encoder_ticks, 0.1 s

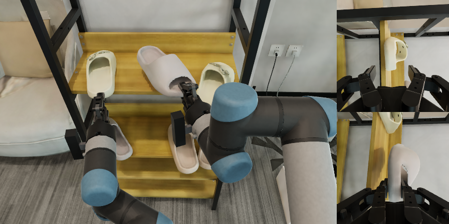R joints -179 -73 47 34 71 -274, 690 -27 922, 93 33 -13, 12 7 99, 21. L joints -209 -84 101 -192 -50 -92, 680 212 870, 98 20 -6, 6 0 100, 61. Camera 151 -9 1401, 69 3 -72, 4 -100 -1
10,1219,2578,2440,2861,-1070,21,-326,1087,3194,-137,1480,1005,61

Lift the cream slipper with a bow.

22,1227,2567,2442,2890,-1065,0,-331,1099,3186,-141,1509,1002,62
